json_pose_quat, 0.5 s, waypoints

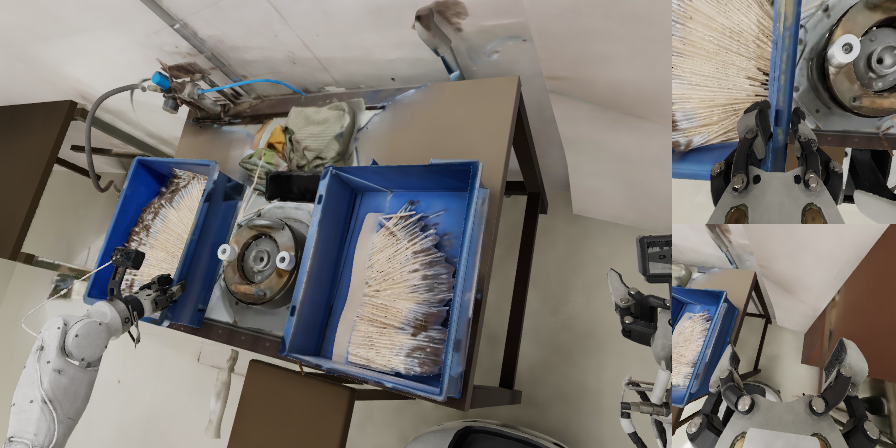R 460 -240 318, 83 14 -55, 17 -99 1, 120. L 343 663 121, 56 4 -83, 7 -100 -1, 25. Camera 319 -174 881, 23 51 -83, 22 -86 -46
{"right": {"position": [0.460, -0.240, 0.318], "rotation": [0.035, -0.876, -0.079, -0.475], "gripper": 0.120}, "left": {"position": [0.343, 0.663, 0.121], "rotation": [0.014, -0.955, -0.032, -0.293], "gripper": 0.025}}

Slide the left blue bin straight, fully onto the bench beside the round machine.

{"left": {"position": [0.350, 0.662, 0.116], "rotation": [0.005, -0.954, -0.015, -0.301], "gripper": 0.000}}
